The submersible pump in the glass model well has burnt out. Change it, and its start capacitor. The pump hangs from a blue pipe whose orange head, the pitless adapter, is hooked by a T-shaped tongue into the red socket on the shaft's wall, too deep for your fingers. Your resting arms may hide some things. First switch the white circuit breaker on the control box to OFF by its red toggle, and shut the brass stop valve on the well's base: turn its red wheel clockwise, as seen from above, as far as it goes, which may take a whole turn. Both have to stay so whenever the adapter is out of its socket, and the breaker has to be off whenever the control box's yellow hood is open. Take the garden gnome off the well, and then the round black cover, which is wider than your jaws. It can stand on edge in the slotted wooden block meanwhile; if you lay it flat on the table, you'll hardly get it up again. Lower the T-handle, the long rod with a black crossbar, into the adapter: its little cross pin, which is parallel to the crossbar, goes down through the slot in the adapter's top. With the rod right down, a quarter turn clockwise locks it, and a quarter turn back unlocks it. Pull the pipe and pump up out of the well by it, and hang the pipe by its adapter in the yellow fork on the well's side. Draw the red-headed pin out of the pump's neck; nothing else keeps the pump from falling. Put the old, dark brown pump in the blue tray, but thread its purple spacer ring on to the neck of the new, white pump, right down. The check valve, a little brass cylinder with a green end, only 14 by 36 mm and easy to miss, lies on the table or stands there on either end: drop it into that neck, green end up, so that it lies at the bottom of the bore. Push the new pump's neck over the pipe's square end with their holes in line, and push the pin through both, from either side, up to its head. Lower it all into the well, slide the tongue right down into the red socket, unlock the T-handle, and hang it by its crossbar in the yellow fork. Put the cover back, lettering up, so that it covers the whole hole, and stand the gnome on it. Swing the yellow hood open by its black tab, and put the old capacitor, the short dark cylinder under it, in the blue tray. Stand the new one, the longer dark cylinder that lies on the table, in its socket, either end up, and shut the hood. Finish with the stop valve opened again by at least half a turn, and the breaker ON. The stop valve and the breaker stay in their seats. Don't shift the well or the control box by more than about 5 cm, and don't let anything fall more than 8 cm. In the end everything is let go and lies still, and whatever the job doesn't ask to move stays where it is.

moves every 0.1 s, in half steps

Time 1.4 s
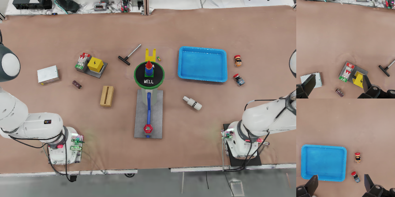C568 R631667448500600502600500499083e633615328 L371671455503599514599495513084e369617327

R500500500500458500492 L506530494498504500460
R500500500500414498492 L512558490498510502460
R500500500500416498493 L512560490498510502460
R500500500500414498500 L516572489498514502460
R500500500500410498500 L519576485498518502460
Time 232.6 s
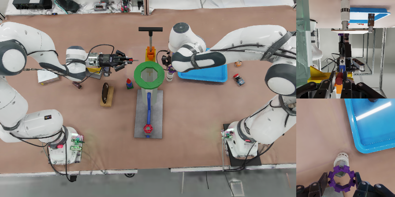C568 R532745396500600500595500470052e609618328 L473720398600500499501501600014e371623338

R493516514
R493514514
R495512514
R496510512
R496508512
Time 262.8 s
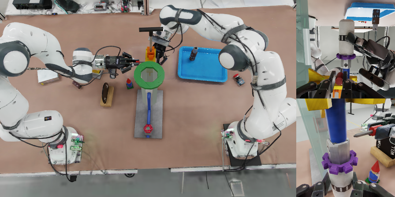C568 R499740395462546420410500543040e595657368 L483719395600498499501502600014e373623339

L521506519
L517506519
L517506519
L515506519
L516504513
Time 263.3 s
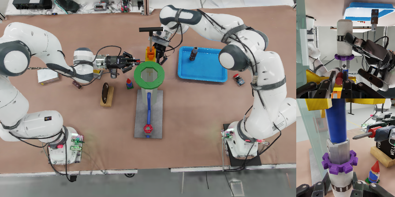C568 R499740395462546420410500543040e595657368 L484719395600498500500501600014e374624340

L514504511
L512504510
L512504510
L512504510
L512502510
L510502508
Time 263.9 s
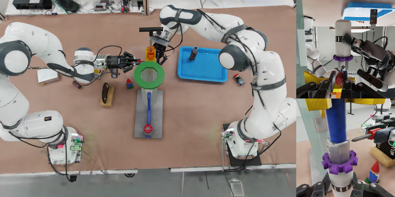C568 R499740395462546420410500543040e595657368 L485719396600498501499501600014e374624340

L506502506
L502502504
L502502504
L502500504
L502500504
L502500504
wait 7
L502500500
L506500500
L510500500
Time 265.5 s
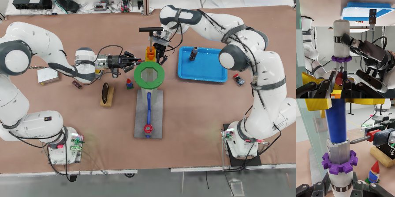C568 R499740395462546420410500543040e595657368 L486720397600498501499500600014e374625341

L512500500
L512500500
L512500500
L512500500
L512500500
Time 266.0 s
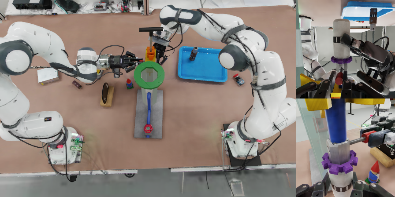C568 R499740395462546420410500543040e595657368 L489720397600498501499500600014e375625342

L514500501
L518500501
L520500501
L524498501
L518498501
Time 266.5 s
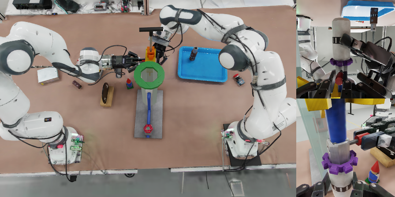C568 R499740395462546420410500543040e595657368 L492720397600499501499500600014e376626343

L516498503
L516498503
L514498501
L516498501
L516498501
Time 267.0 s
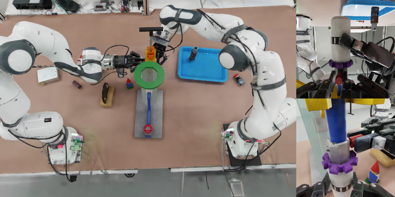C568 R499740395462546420410500543040e595657368 L495720397600498501499500600014e376627344

L514498501
L510498500
L506498500
L504498500
L504498500
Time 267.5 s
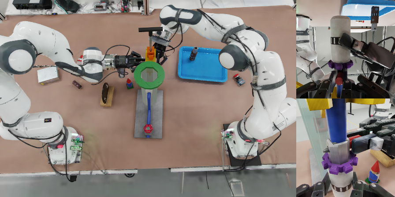C568 R499740395462546420410500543040e595657368 L496720397600498502498500600014e377627344

L504498500
L504498500
L504498500
L504498500
L504498500
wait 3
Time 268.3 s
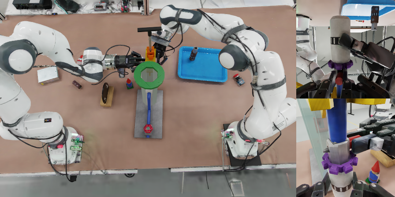C568 R499740395462546420410500543040e595657368 L496720397600498501499500600014e377627344

hold
hold
hold
R496502500500502498530 L502498498500502500526
R496502500500502498530 L502498498500502500526
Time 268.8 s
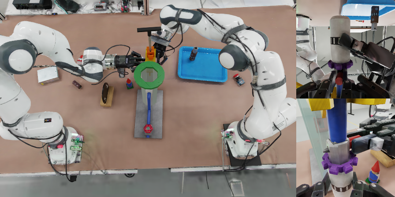C568 R499740395462546420410500543043e595657368 L496719397600498501499500600019e377627344

R496502500500502498530 L502498498500502500526
R500504500500500498523 L496504500498500500516
R506510500500500496510 L488508502
R508512498 L486508501
R508514498 L484506503
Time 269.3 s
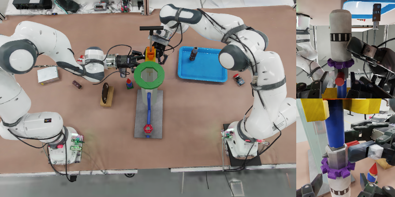C568 R498739395461546420410499543070e595657368 L498719397600497500500500600041e377627345

R508514498 L484506503
R508514498 L484504503
R508514498 L484504503
R508514498 L484504503
R508514498 L484504503
R519500523 L456506502
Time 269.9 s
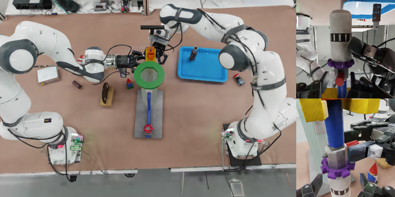C568 R498739395461546420410500544070e595657368 L498719397600498501499500600041e377627345

R530486547 L428506503
R536478557 L418504499
R543468572 L403496484500504502500
R547466576502502498500 L395486472502508504500
R549466578 L387480466502508506500
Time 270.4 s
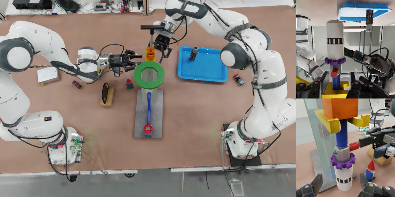C568 R504732404460545421411500546070e598657370 L486721401600497503497500600041e373627344

R540478561504502496500 L405476465502508506500
R564466548506512492500 L408444447501516516500
R589452537508524488500 L411414429501526524500
R605420522509536484500 L421380415505534534500
R614388506511544484500 L431362405506536544500
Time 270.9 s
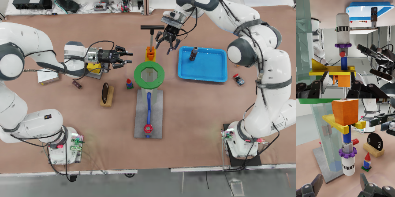C568 R516723415453549427417504555070e604650368 L474710397600504491509497600041e373619330

R584406489508536488500 L449396416505526538500
R561392470510538488500 L465408409507526540500
R539386461508544488500 L474416399505528540500
R523390461508544488500 L488432399503530540500
R519394463508540490500 L501442406503528538500
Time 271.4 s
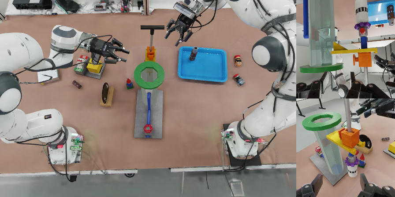C568 R525701413443557441432507573070e615628351 L472691385594524475527495596041e380612304

R515402465508536490500 L513452414505526536500
R511432474506528494500 L509468430503518528500
R507436478506528494500 L517476431501518528500
R503434480506528494500 L521482427501520528500
R503422482506530494500 L531482421501522532500
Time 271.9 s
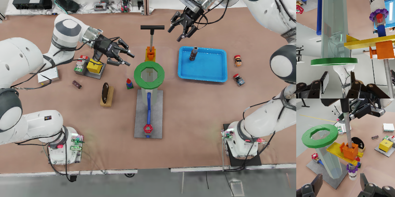C568 R526685409438563453445508583070e620618335 L479685373585537464540496591041e384613294

R503432482506526496500 L522484433501518528500
R505426480508526496500 L506490454501510522500
R505422480508528496500 L487498474499504516500
R505416480508530494500 L475506485499500514500
R505432482506524496500 L472508487499500514500
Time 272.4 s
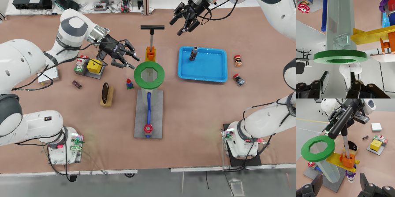C568 R526669406434566465459507591070e624614323 L484682368581542459546497589041e384613292

R505430480508524494500 L472508487499500514500
R505430482508526492500 L472506487497500514500
R503424482510530490500 L474506487498498512500
R505440484510524490500 L474506487498498512500
R489442480510526488500 L474506487498498512500
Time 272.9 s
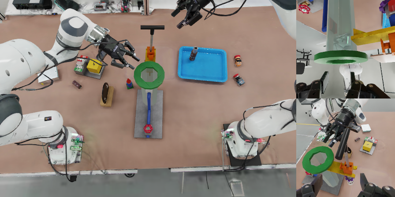C568 R525654403431569476474507596070e628612313 L484683368581543459546497589041e384613292

R471448479510532488500 L474506487498498512500
R459450478513534486500 L474506487498498512500
R469466483510524490500 L474506487498498512500
R468480487510520492500 L476504489500500510500
R472492497508516494500 L478502489500500508500
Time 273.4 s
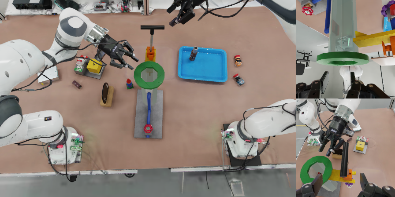C568 R517646399433573489489505599070e629612307 L482683368579545459546499589041e385613291

R470502501508516492500 L484502491
R470504499508514492500 L488504492
R472502499508512494500 L490506494
R478500501508510496500 L492506494
R482500505508510496500 L492506494
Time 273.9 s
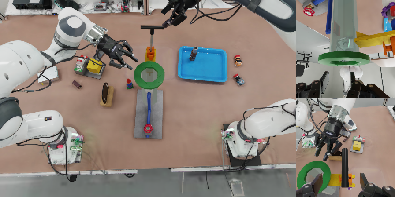C568 R511646397434575495496504600070e628612306 L482683367579546459546500589041e385613289

R486500505506510496500 L492506494
R486500505506508496500 L492506494
R484500505506508496500 L492504496
R488498508508506496500 L494502498
R492498508508504496500 L496500500
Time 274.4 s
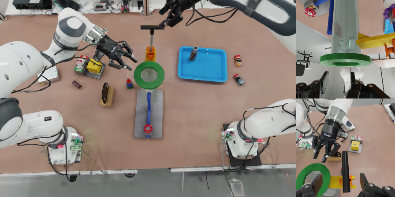C568 R508646396435576498500503600070e627612305 L481683366579546459546501589041e385613289

R496498510506502498500
R498498512506502498500
R498498512506502498500
R498498512506502498500
R498498512506502498500
R498498512506502498500
R498498512506502498500
R498498510
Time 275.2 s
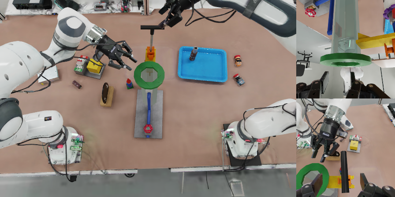C568 R508646397435576500501501600070e627612305 L481683367579547459546500589041e385613289

R498498506
R498498504
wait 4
R488518500
R480536499
R480538499
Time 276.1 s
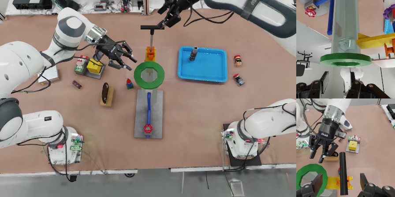C568 R507647397436576501501500600070e627612306 L481683367579547459546500589041e385613289

R478546499
R480544499
R482540499
R488532500
R490528500
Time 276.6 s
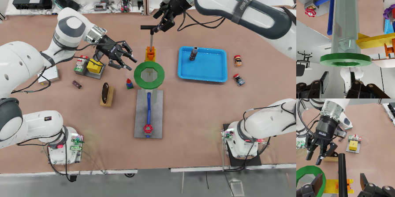C568 R502653397436577500501501600070e625612308 L481683367579547459546500589041e385613289

R492524500
R492524498
R492526498
R490528498
R490528500
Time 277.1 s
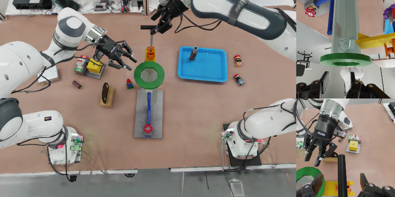C568 R500655397436576500501500600070e624612309 L481683367579547459546500589041e385613289

R494522500
R500518500
R504514500
R504510498
R504510498
R504510498
R504510498
R504510498
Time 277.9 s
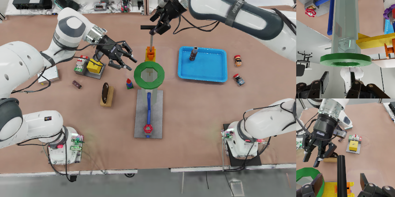C568 R499657397436577500501501600070e624612309 L481683367578547459546501589041e385613289

R504510498
R504508498
R504504498
hold
R502496498
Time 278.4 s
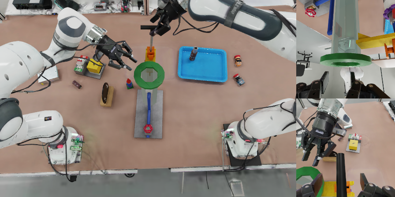C568 R499659397436577500502501600070e624612309 L481683367578547459546501589041e385613289

R502496498
R502496498
R502496498
R502496498
R502496498
R502496498
R502496498
R502496498500498502460
R502496498500498502460
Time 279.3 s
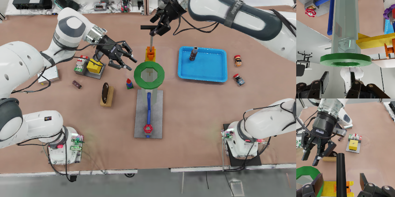C568 R499659397436577500501500600061e624612309 L481683367578547459546501589041e385613289

R502496498500498502460
R502496498500500502460
R502496498498500502462
R502496498498500502472
R502496498498500502482
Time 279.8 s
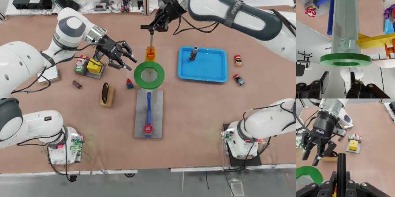C568 R499658397436577500500500600017e624612309 L481683367578547459546500589041e385613289

R502496498498500502482
R502496498498500502482
R502496498
R504496498
R504496498
R504498498
R504484498
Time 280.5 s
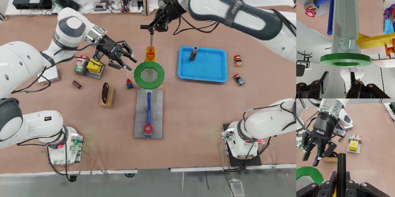C568 R499658397435576500500500600017e624612309 L481683367578547459546500589041e385613289

R504472498
R504460498
R504450498
R502444500
R500436504
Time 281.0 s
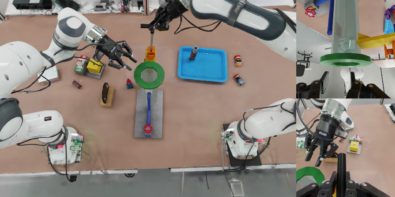C568 R500655396435576500499500600017e624612309 L481683367578547459546500589041e385613289

R500442506
R500452508
R499464530498504496490
R498470550498506494490
R495476570500506494490
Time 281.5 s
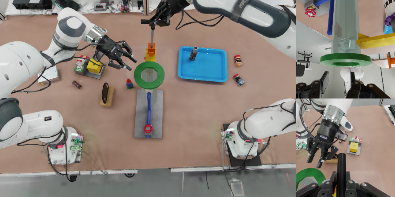C568 R500650398435576500500500600017e624612310 L481683367578547459546500589041e385613289

R489484586500504494490
R487492594498504494490
R484494597498504494490
R488488598498504494490
R491482596498506494490
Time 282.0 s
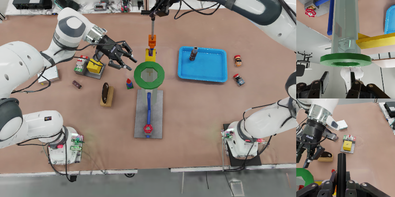C568 R500650411438578502502500600017e620614319 L481683367578547459546500589041e385613289

R501460576498508496490
R512442556498510498490
R533418535498514498490
R549400522500516498490
R564386514500520498490
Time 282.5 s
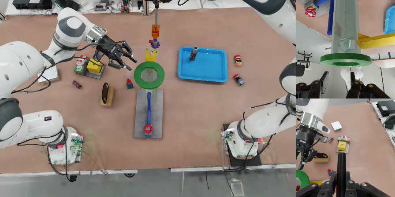C568 R505639419438579504508501600017e619615323 L481683367578547459546500589041e385613289

R576376509500522498490
R578372495500522498490
R575372483502524496490
R557382464502522496490
R542392449500520498490
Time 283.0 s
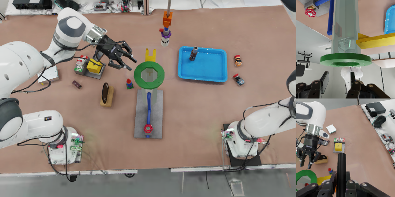C568 R518617415440579512520501598017e623613318 L481683367578547459546500589041e385613289

R530402437500518498490
R524408435500516498490
R520412433502516498490
R515412430502516498490
R503418426502514498490
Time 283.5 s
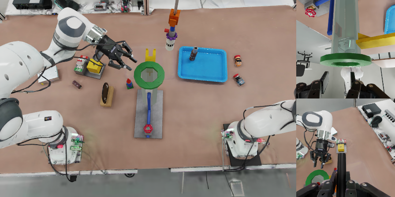C568 R523600399441579516527501596017e626612310 L481683367578547459546500589041e385613289

R493422422502512498490
R477436425502508500490
R465446429
R468464453
R461474461500502500490
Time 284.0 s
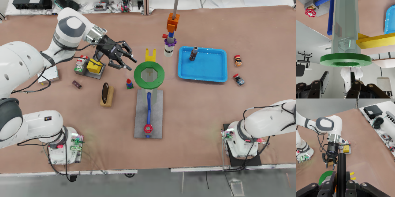C568 R519590383441579517528501596017e625612307 L481683367578547459546500589041e385613289

R459480464500500500490
R449484462502498500490
R441486460502498500490
R435488460502496500490
R431486461500496502490
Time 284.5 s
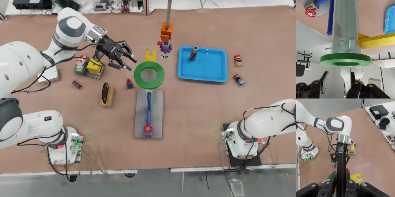C568 R511590370442580515524500597017e624612306 L481683367578547459546500589041e385613289

R431484465500496504490
R435484474500496504490
R442484486
R450488494500498506490
R456492500500498506490
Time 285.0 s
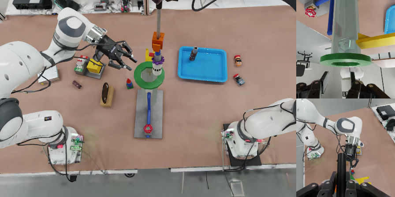C568 R503590361442581511520500598017e622613307 L481683367578547459546500589041e385613289

R462494507502498506490
R466492509502498506490
R468496511502498506490
R470500511502498506490
R470504511502498506490
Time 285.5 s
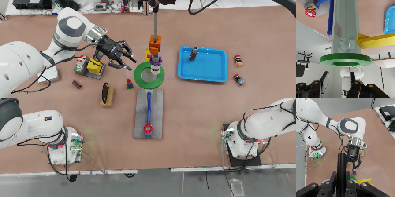C568 R501591359442581510517501598017e621613307 L481683367578547459546500589041e385613289

R470508509502496506490
R472506509502496506490
R478502511502496506490
R480498511502498506490
R482494513502498506490
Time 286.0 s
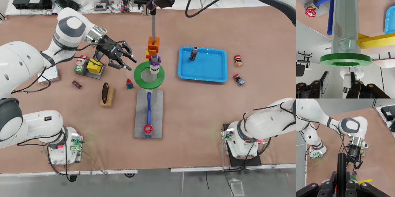C568 R500593359442581509516501599017e621613307 L481683367578547459546500589041e385613289

R482494511502500506490
R482494511502500506490
R482494511502500506490
R484494513502500506490
R484494513502500506490
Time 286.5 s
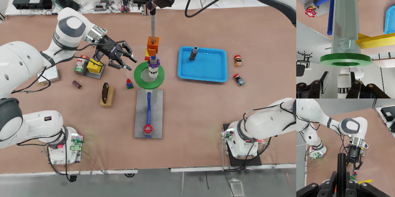C568 R499593359441581509516500599017e621613307 L481683367578547459546500589041e385613289

R486494511
R488496512
R488496510
R488496510
R488496510
